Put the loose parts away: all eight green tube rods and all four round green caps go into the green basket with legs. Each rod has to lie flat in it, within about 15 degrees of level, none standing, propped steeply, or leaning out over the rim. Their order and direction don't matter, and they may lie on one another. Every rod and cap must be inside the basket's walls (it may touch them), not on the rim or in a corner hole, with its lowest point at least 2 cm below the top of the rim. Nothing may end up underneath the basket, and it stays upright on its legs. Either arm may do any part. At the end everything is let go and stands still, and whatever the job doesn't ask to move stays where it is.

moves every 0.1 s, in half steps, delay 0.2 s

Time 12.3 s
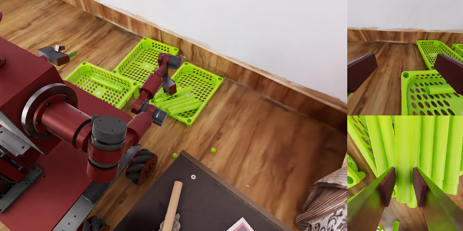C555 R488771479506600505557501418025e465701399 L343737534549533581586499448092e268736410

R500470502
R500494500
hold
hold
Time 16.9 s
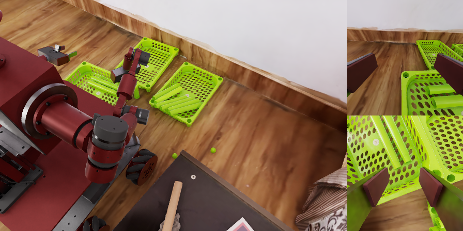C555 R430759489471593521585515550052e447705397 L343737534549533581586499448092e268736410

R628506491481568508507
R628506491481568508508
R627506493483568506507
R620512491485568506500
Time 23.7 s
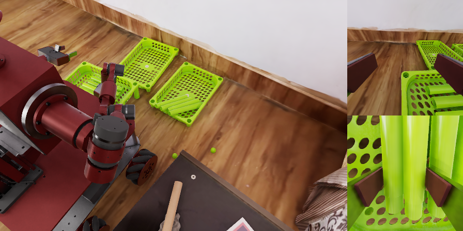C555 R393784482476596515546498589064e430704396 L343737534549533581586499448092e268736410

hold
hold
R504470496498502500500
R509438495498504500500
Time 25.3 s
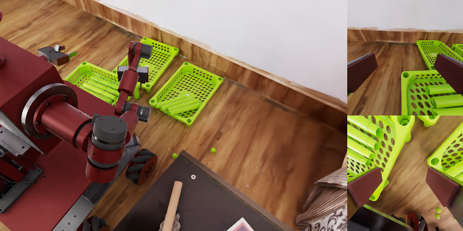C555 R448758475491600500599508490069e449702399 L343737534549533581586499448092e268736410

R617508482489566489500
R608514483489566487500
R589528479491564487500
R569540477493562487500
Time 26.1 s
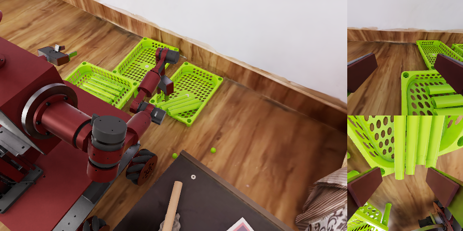C555 R482770467503599489557489419069e463701399 L343737534549533581586499448092e268736410

hold
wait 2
R495526491
R492550483500498500500
R492546485
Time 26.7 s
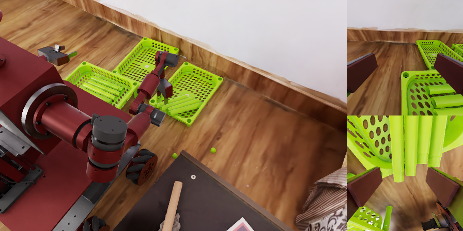C555 R482773466503599489556490418069e462703398 L343737534549533581586499448092e268736410

R493534489
R495528491
R495524493
R495522493
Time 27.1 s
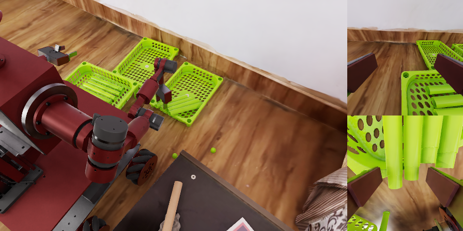C555 R480781463503599489557489419069e461707395 L343737534549533581586499448092e268736410

R497522494
R498512498500500500460
R500502500500500500460
R500500500500500500460
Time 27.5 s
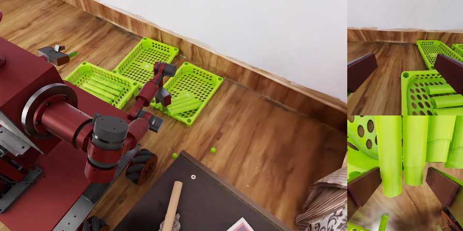C555 R479785462503599489557489419062e460708394 L343737534549533581586499448092e268736410

R500500500500500500460
R500500500500500500460
R500482500
R500462500
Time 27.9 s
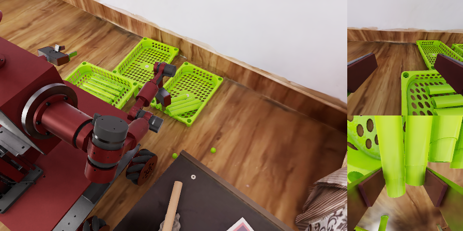C555 R479785462503599489557489419053e460708394 L343737534549533581586499448092e268736410

R500438502
R500420504504500500490
R500428504
R500442504504500500490
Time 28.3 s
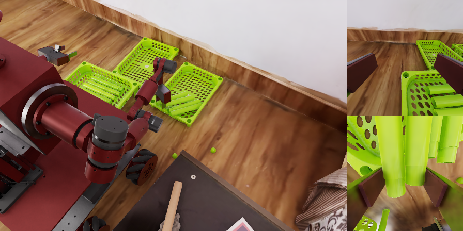C555 R480775462503599489557490419053e460708394 L343737534549533581586499448092e268736410

R500470502
R500492504
hold
hold
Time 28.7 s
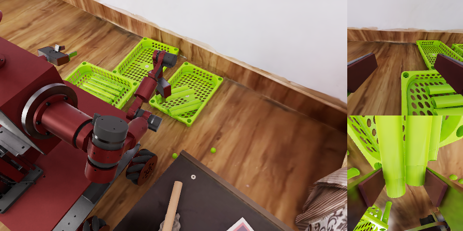C555 R480765463503600492557492418053e459707395 L343737534549533581586499448092e268736410

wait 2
R470488501500482504490
R437478503499466508490
R407468506501448514490
R389462508502434516490
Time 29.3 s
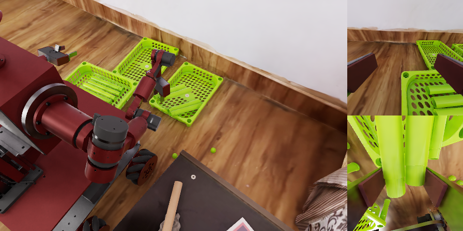C555 R473763464501600492568493427053e456707396 L343737534549533581586499448092e268736410

R380462509504432517490
R378462509506430519490
R377466505506430519490
R379472501506432517490
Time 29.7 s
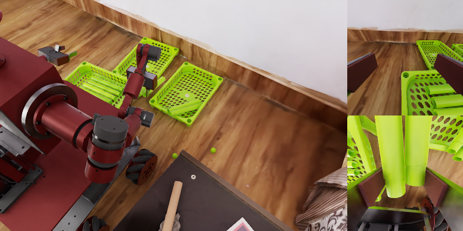C555 R451756465493599492593504465053e449705397 L343737534549533581586499448092e268736410

R380482495508432519490
R382490492508430519490
R389502488510432519490
R389514484510432521490
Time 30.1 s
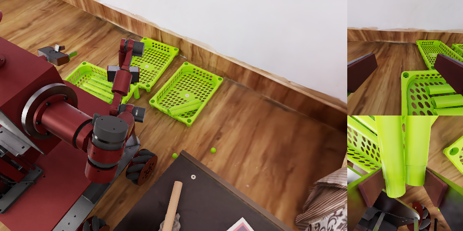C555 R425750465483598492597518518053e440703398 L343737534549533581586499448092e268736410

R401540484512432521490
R411562485512434523490
R435594489510446519490
R454616493510456515490
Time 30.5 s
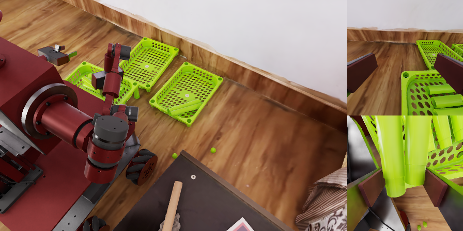C555 R401758462472595487564529571053e433704396 L343737534549533581586499448092e268736410

R474596497507474511490
R492572497502490504490
R498548500
R500532502
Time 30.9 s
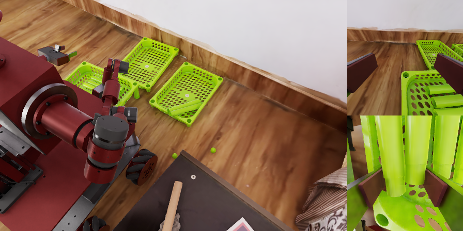C555 R394778461467593485545530584053e433705395 L343737534549533581586499448092e268736410

R500516500
hold
hold
hold
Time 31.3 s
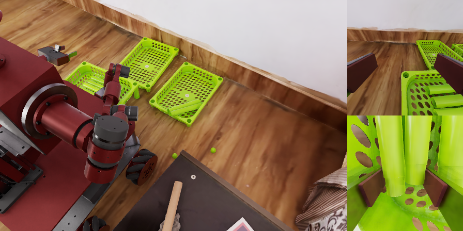C555 R394784461467593485544529585053e433704396 L343737534549533581586499448092e268736410

R500500500500500500516
R500500500500500500516
R500500500500500500511
hold
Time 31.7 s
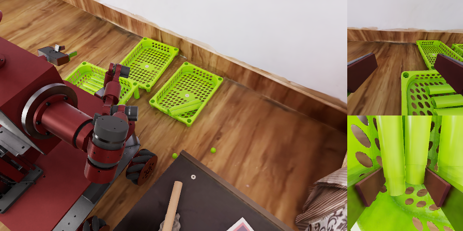C555 R394783461467593485544529585063e433704396 L343737534549533581586499448092e268736410

hold
hold
R506468501500502500500
R514436501498504498500
R542408506493520491500
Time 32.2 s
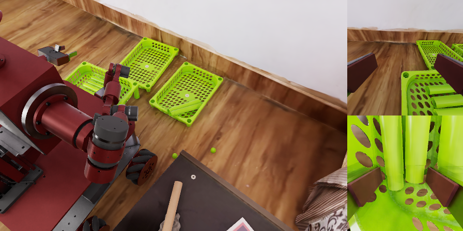C555 R394780461467593485544529585068e434704396 L343737534549533581586499448092e268736410

R566394503488536485500
R596418504486550478500
R618450504485562474500
R632474506487564474500
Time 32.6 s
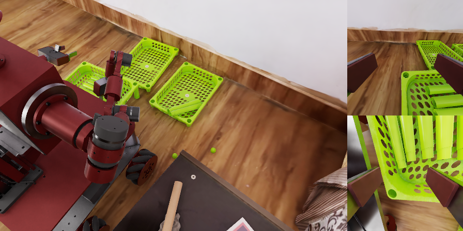C555 R405763462472595485563530571068e436704396 L343737534549533581586499448092e268736410

R638490505489562475500
R638498507489560475500
R638504507490560477500
R638506507494560477500
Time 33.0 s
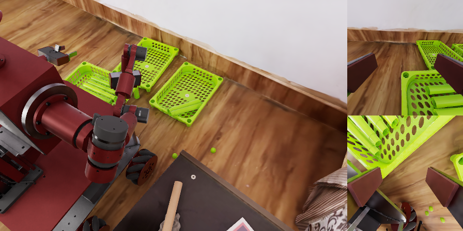C555 R437758463485598485595518524068e448705398 L343737534549533581586499448092e268736410

R638508507494558477500
R638508507496558477500
R638508505498560478500
R637514502501562476500
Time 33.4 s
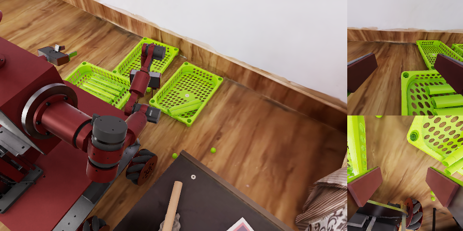C555 R466759464495599485597501477068e460703399 L343737534549533581586499448092e268736410

R635516502501564474500
R615530494503564476500
R594542490505562476500
R554552486504542482500
